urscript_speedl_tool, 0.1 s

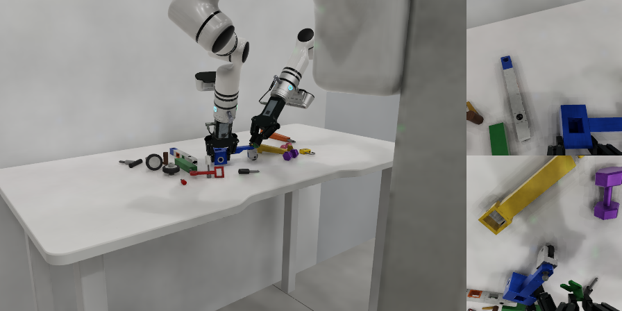R 63 248 1101, -47 78 -42, 68 2 -73, 12. L -34 292 1104, -8 88 46, 97 -4 25, 36. Camera 318, 0 26 97, 100 0 0

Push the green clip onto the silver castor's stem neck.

speedl(in_tool([-0.014, -0.025, 0.021, -0.01, -0.08, -0.07]), a=5) # right
rq_move(255) # right
speedl(in_tool([0.000, 0.000, 0.000, 0.00, 0.00, 0.00]), a=5) # left
rq_move(255) # left
